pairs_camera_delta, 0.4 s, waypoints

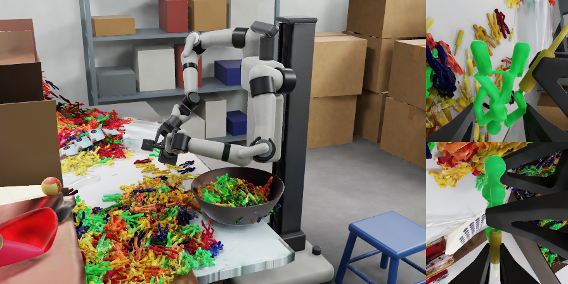R -224 9 1890, -57 74 -36, 33 -19 -93, 8. L -190 50 1887, -32 18 93, 18 -95 25, 41. Camera 836, 0 -94 -34

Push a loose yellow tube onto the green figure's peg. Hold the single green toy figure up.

R: position x=+3 y=+2 z=+0 rotation rx=+0.2 ry=-0.2 rz=-0.9 grip=-6 | L: position x=+0 y=+0 z=+0 grip=+20
